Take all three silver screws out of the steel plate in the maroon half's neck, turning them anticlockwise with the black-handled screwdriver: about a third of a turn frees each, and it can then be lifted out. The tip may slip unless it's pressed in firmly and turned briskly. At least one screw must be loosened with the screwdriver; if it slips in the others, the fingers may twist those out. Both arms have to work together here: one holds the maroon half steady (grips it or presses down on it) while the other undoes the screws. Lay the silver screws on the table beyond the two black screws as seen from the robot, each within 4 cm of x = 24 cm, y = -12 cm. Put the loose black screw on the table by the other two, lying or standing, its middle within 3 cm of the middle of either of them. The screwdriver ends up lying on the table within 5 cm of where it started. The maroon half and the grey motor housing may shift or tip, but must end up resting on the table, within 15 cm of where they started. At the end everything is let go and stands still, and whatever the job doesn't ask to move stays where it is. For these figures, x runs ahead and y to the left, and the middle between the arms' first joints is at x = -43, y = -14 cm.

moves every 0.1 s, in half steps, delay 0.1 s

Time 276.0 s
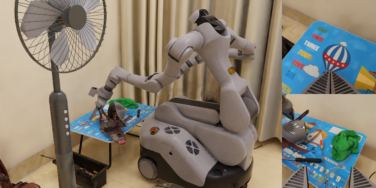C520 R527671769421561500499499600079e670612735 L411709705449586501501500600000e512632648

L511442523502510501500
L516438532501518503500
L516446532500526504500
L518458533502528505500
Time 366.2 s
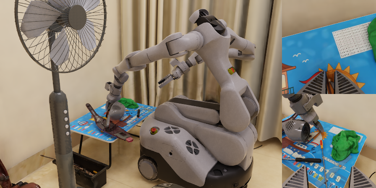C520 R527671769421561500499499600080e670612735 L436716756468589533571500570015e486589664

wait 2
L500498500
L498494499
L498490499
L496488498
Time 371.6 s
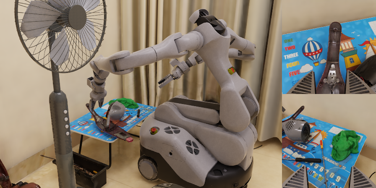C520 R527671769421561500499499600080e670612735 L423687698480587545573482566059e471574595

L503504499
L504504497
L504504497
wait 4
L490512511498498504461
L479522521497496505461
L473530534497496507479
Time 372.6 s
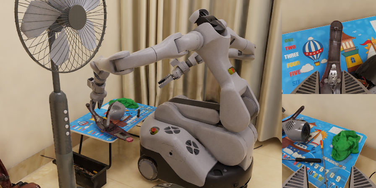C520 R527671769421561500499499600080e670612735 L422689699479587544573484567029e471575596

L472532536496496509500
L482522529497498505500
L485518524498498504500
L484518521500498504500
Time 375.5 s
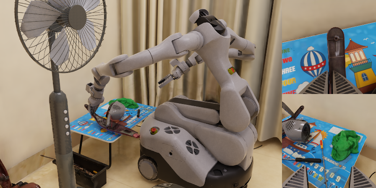C520 R527671769421561500499499600080e670612735 L414701709471587540571491570006e469583610

L502500501500500500495
L502500501500500500495
L502500501500500500505
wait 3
L495500496500498500500
L491500491500496500500
L484500486500494500500
L480500482500494500500
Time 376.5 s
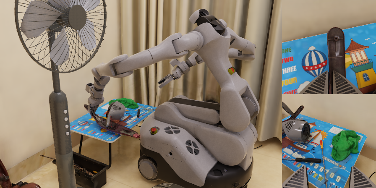C520 R527671769421561500499499600080e670612735 L413701708471587540570491570005e469583610

L474500479500492500500
L474498481500492500500
L472498480500492500500
L472496480500492500500
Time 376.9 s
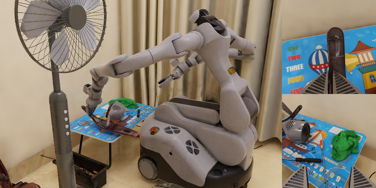C520 R527671769421561500499499600080e670612735 L409702704470587538567491574005e469583609

L479496488
L482496492499496502500
L484494492
L484494492501496503500
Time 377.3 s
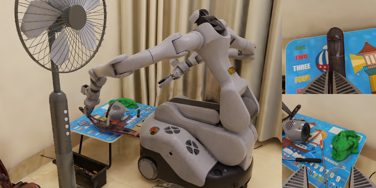C520 R527671769421561500499499600080e670612735 L407702702469587537565491576005e469582609

L484494492
L485496491500496500500
L486496491
L486496493499496502500
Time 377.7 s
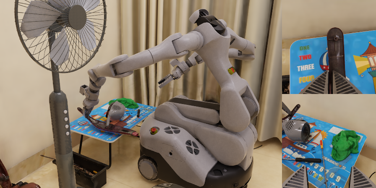C520 R527671769421561500499499600080e670612735 L405702700468587536563491577005e469582609

L489494499
L493494501
L496496503
L496496503
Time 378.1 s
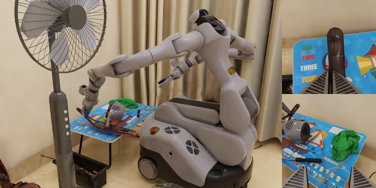C520 R527671769421561500499499600080e670612735 L404702700467587536562492578005e469582609

L495496502
L495496502
L495496502
L497496501
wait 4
L498500499500500500516
L498500499500500500516
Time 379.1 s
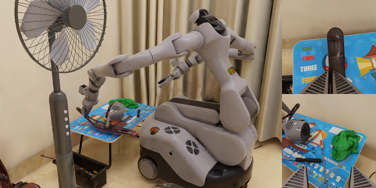C520 R527671769421561500499499600080e670612735 L404701700467587536562492578007e469582609

L500500500500500500511
hold
hold
hold
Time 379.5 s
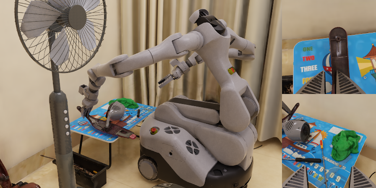C520 R527671769421561500499499600080e670612735 L403701700467587536562492578019e469582609

hold
L504490497
L508480493
L512468488496502500500
L518462486489504499500
L520456494485506499531
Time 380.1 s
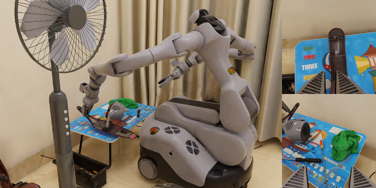C520 R527671769421561500499499600080e670612735 L406696698467588534563494578019e469579607

L522454499480508500531
L515470505489506499518
L506486507
hold
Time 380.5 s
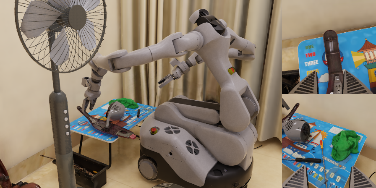C520 R527671769421561500499499600080e670612735 L408690698468591528565499576049e468576609

hold
L503502499
L503502499
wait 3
L510502525498502499463
L521504550496504498463
L529508566497506496480
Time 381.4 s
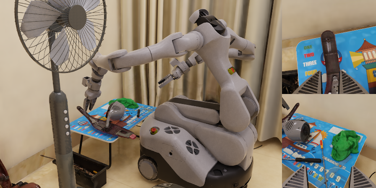C520 R527671769421561500499499600080e670612735 L410690701469591527566500575020e468576612

L529512571497506496500
L525512560496506498500
L522528552496506498500
L518548546497506496500
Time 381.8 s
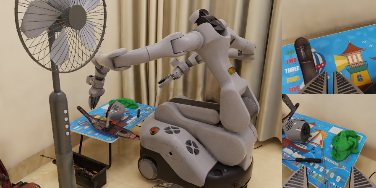C520 R527671769421561500499499600080e670612735 L415693713472592527568500573011e467578623

L514542531497506496500
L509546518
L505550509496504498500e511528534
L506552507
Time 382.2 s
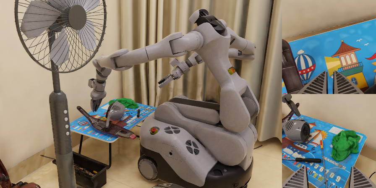C520 R527671769421561500499499600080e670612735 L416701719474593526571500571011e469580632

L512538503
L506530501
L498528499
L501530498
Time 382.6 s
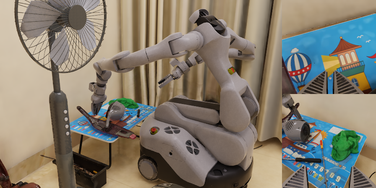C520 R527671769421561500499499600080e670612735 L417707720476593526571499570011e470584637

L500524500
L500518500
L499514497
L499514497
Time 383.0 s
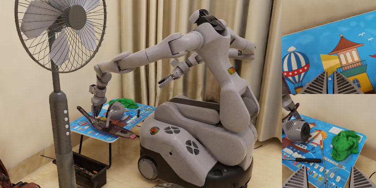C520 R527671769421561500499499600080e670612735 L417711720476593526571499570011e471585638

L499516497
L499516497
L499516497
L499512497
